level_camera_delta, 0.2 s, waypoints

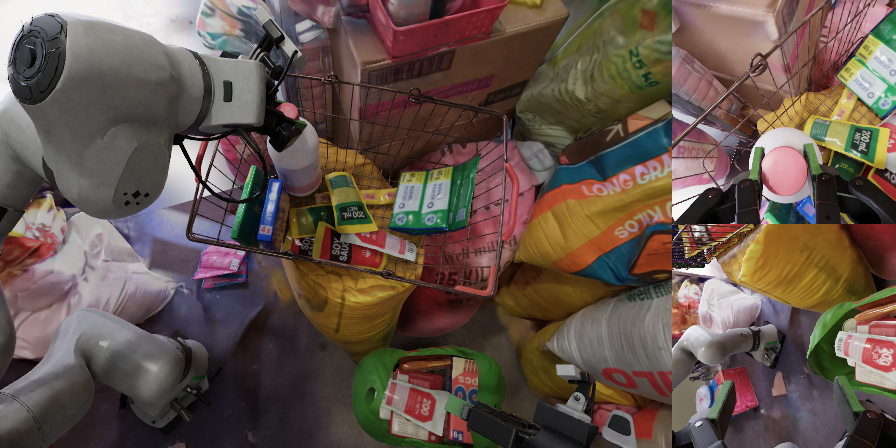R 194 638 -8, -65 63 42, 66 74 -8, 87. L -71 458 396, 45 75 49, 62 13 -78, 38. Camera 1122, 0 91 42, 100 0 0

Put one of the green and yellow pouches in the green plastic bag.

R494465524498495493501 L497502499500500500462
